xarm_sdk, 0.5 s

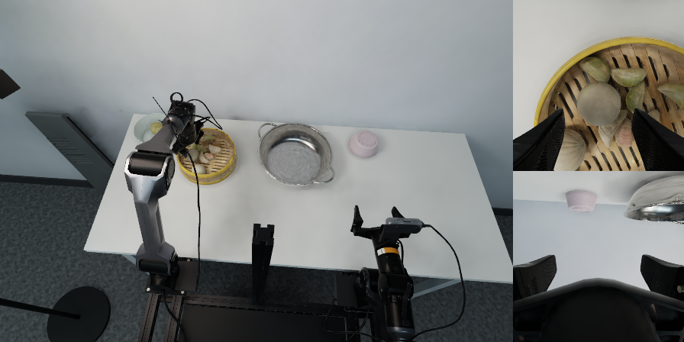R 186 -297 187, 97 1 -25, -3 100 -4, 99. L 420 305 99, 10 11 -99, 87 -49 4, 59. Camera -188 26 981, 52 3 -86, 8 -100 1
right.set_servo_cartesian([186.1, -296.6, 187.0, -169.9, 75.2, -168.7])
right.set_gripper_position(850)
left.set_servo_cartesian([420.3, 305.1, 98.7, 177.8, -8.4, 61.1])
left.set_gripper_position(503)

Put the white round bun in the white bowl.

right.set_servo_cartesian([186.1, -296.6, 187.1, -169.8, 75.2, -168.6])
left.set_servo_cartesian([420.1, 304.0, 66.1, 181.1, -6.4, 60.7])
left.set_gripper_position(498)
